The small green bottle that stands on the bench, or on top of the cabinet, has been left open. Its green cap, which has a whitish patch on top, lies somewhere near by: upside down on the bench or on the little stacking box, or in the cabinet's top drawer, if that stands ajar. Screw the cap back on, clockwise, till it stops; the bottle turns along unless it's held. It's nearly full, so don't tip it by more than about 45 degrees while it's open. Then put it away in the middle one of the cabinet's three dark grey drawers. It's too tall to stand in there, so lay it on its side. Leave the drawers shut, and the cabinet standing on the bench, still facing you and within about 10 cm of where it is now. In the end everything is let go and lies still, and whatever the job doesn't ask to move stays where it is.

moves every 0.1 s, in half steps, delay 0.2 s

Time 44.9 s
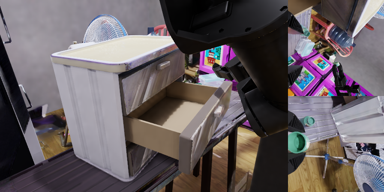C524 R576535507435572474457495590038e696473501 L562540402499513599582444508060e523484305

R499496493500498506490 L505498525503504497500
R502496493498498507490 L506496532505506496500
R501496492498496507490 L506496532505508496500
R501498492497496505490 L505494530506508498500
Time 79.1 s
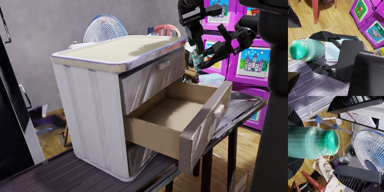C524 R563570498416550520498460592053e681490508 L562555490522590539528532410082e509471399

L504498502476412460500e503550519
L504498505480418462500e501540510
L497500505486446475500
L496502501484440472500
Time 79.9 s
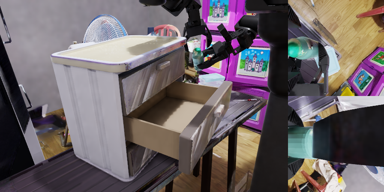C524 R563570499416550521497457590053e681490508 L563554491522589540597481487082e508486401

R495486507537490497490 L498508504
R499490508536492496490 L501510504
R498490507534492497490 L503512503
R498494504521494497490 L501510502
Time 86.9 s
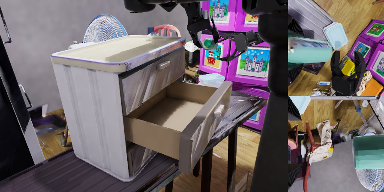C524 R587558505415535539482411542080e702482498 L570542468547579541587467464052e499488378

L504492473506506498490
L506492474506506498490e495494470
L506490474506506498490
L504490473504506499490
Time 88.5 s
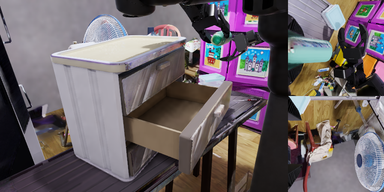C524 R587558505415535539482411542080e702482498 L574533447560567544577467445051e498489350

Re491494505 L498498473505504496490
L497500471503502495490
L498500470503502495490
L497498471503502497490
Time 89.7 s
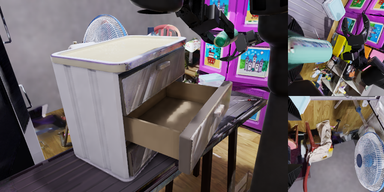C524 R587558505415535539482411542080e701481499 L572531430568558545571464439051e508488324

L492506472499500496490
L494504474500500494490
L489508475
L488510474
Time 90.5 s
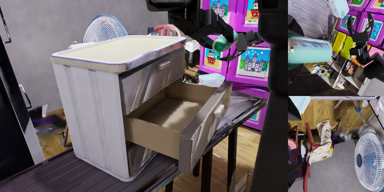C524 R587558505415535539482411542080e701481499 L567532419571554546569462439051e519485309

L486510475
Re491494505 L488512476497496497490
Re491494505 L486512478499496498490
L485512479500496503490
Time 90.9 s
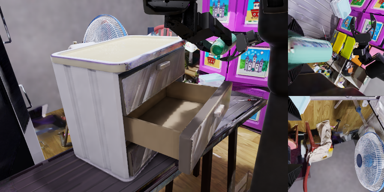C524 R587558505415535539483411542080e701481499 L564534414571553547569461439051e525483303

L485514479
L485514479500496503490
L482514479500494503490
L483512477501496502490
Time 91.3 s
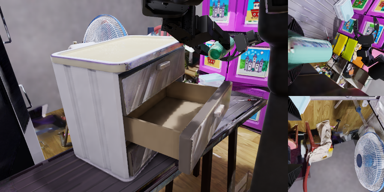C524 R587558505415535539482411542080e700480499 L561536410568554549572463441051e531482299

L485512479501496502490
L483514480498494501490
L480514480498494504490
L479516481501494507490
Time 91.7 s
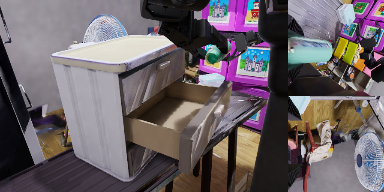C524 R587558505415535539482411542080e700480499 L557538406566555551574465443051e537480295

L480516483502494509490
L482516482501494507490
L483516480501494507490
L483516480501494507490
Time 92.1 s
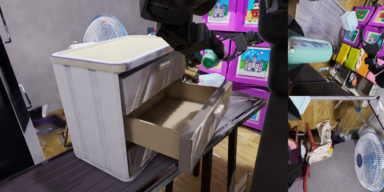C524 R587558505415535539482411542080e700480499 L553541402560558555578470445051e544479292

L482514482501494507490
L487510488
L486512486502496506490
L481516484503494510490
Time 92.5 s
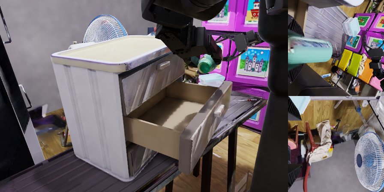C524 R587558505415535539482411542080e700480499 L549543399555561557582476448051e550478290

L479518481502492512490
Re491494505 L479516484502494512490
Re491494505 L479516484503494510490
L483514486502494509490
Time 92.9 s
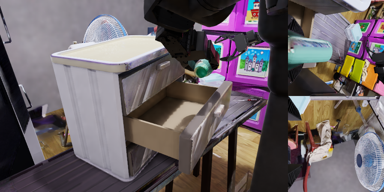C524 R587558505415535539483411542080e700480499 L545546396548563561585484450051e556477289

L483516486502494509490
L481518487503494510490
L478522487502494512490e514490498
L478522487502494512490e511490501
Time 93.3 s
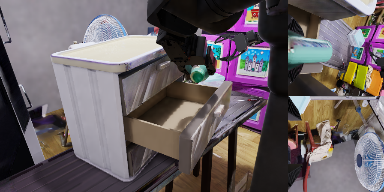C524 R587558505415535539482411542080e699480500 L542548393541565564588492452051e561477288

L481522484501494510490
L487526490501496504490
L492530499
L493530504
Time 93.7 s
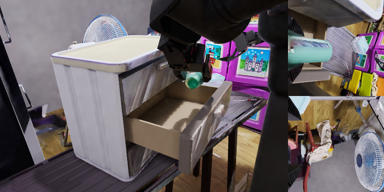C524 R587558505415535539482411542080e699479500 L538552391533567566590500456051e563476287

L493530504
L494530502
L494530502
L493530504
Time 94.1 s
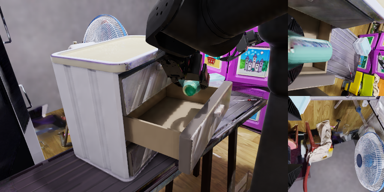C524 R587558505415535539482411542080e699479500 L536558392533567567590500456051e559478288

L494528502
L497528503
L497530503
L496528501
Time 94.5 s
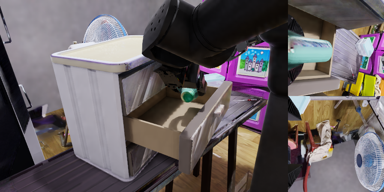C524 R587558505415535539482411542080e699479500 L535564393533567567590500456051e555481288

L496526501
Re491494505 L496524501
Re491494505 L497522503
L498520501
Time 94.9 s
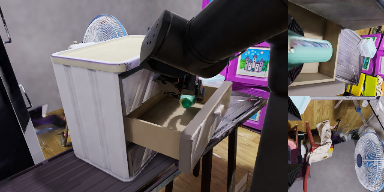C524 R587558505415535539483411542080e699479500 L534568393533567567590500456051e551483289

L498516501
L497514500
L497514500
L499514498
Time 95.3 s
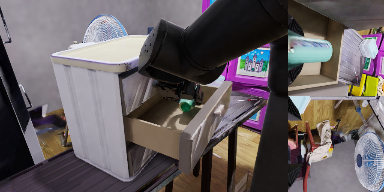C524 R587558505415535539482411542080e698479500 L533572394533567567590500456051e549484290

L500514500
L500512500
L500512500
L500512500
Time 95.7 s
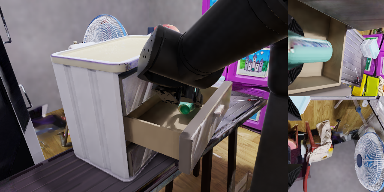C524 R587558505415535539482411542080e698479500 L533574394533567567590500456051e547485290

L500512500
L499512498
L499512498
L499512498
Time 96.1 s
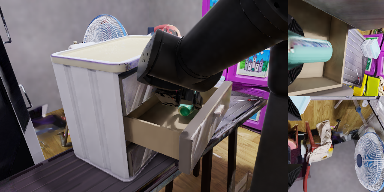C524 R587558505415535539482411542080e698478500 L533576394533567567590500456051e546486291

L500512500
L500512500
L502512499
L502508499
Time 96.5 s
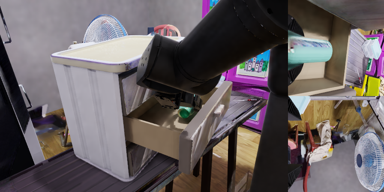C524 R587558505415535539482411542080e698478500 L533577394533567567590500456051e545486291

Re491494505 L500506497
Re491494505 L500506497
L500506497
L500506497
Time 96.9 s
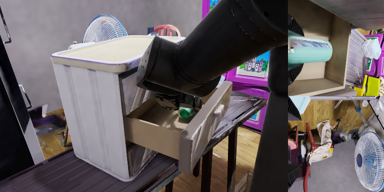C524 R587558505415535539483411542080e697478500 L533578394533567567590500456051e544487292

L500506497
L499506496
L499504496
L499504496
L499504496
L500504497
L500504497
L500504497
L500504497
L500504497498500501516
L500504497498500501516
L500498500500500500512
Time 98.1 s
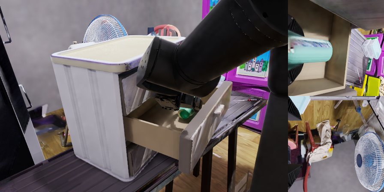C524 R587558505415535539482411542080e697478501 L533578394533567567590500456052e544487292

L500494503502500499505
L501496504
hold
hold
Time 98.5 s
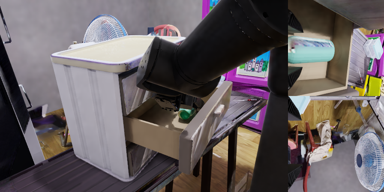C524 R587558505415535539482411542080e697478501 L533579394533567566590500456065e544486291

L499486496
L498476491
L497472490
L497472490
L497474490
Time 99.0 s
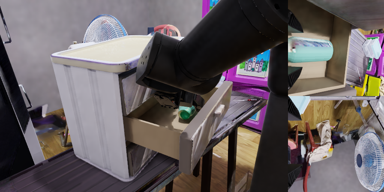C524 R587558505415535539482411542080e697478501 L532576393533567566590500456065e547485291

L497474490501498502500
L497472490
L498478491
L500480487500498500485
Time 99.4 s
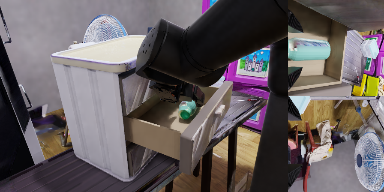C524 R587558505415535539482411542080e697478501 L532570390532567567590500456065e551483289

L503480482502496499485
L502480480502494499488
L502480480500494500495
L504478480
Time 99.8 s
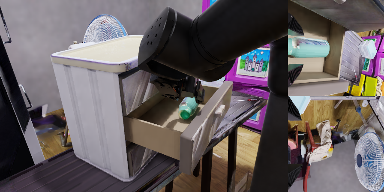C524 R587558505415535539482411542080e697478501 L532566387531566568591500458054e557480288

L504478480502496499500
L503478482
L503484485500496500500
L504486483503494500460
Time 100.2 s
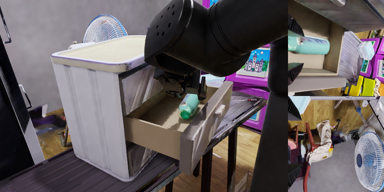C524 R587558505415535539482411542080e697478501 L532562383530566569592500461051e564477287

L507486478503494500460
L508488475502492499465
L508488475502492499483
L509488477502492499494
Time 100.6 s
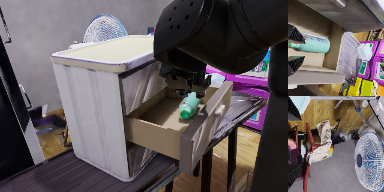C524 R587558505415535539482411542080e697478501 L533559379527565571593501464019e571475287

L509488477502492499500
L509486477502492499500
L509492477502490499500
L512496477502490499500e533482508
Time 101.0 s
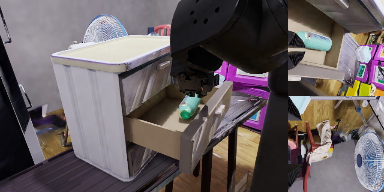C524 R587558505415535539482411542080e697478501 L535556374523564573595501470005e579472288

L515498474502490499500e532482510
L512500471502488499500
L512500471502488499500
L512500471502488499500
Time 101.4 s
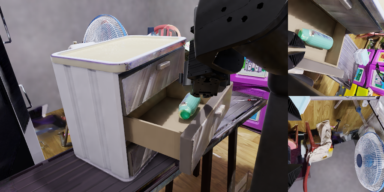C524 R587558505415535539482411542080e697478501 L537555370518563576597501476005e586469289

L509500477502490499500
L510502475502492499500e508478509
L512502474503490500500e503472510
L517506470502488499500
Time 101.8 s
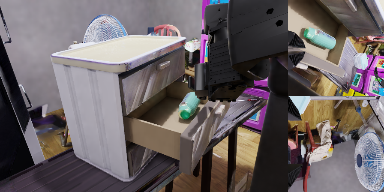C524 R587558505415535539482411542080e697478501 L539554365513561578599501484005e593467291

L515504471502488499500
L514502473502488499500e506478510
L514502473502488499500e495472510
L515506474500492497500
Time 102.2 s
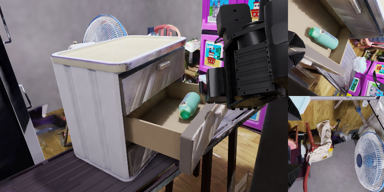C524 R587558505415535539482411542080e697478501 L542554360506559580600501491005e596463293

L512514480500494497500
L509522482502494499500e485500495
L506524482503494500500e477500491
L510526481500496497500
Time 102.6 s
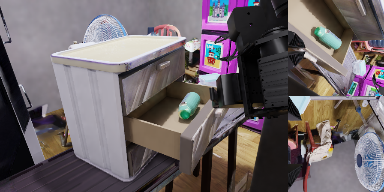C524 R587558505415535539482411542080e697478501 L544556356502558581600501497005e596461294

L509526482499494498500
L505520488
L499522493e477510491
L493526498e464512486
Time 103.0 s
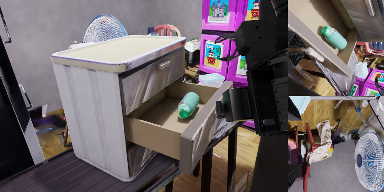C524 R587558505415535539482411542080e697478501 L545561352499558581600500501005e593462293

L496530498
L492530499
L493522501
L488510508
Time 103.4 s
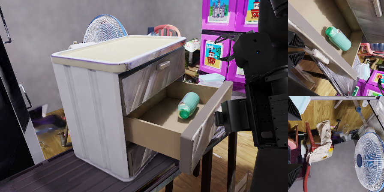C524 R587558505415535539482411542080e697478501 L544566352499558581600500501005e589465291

L480504514
L474500519
L474498519
L473498521e472500495
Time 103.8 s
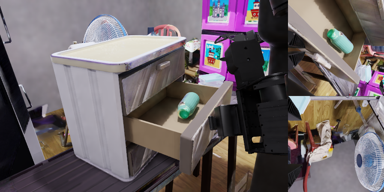C524 R587558505415535539482411542080e697478501 L541568353499558581600500501005e586467290

L473498521e471500496
L476498518
L476498518
L476498518
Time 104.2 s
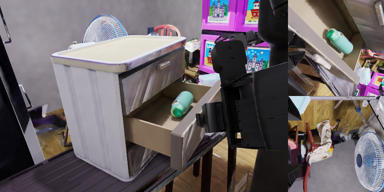C524 R587558505415535539482411542080e697478501 L536568357499558581600500501005e582468289

L476498518
L474498519
L473498521
L473498521
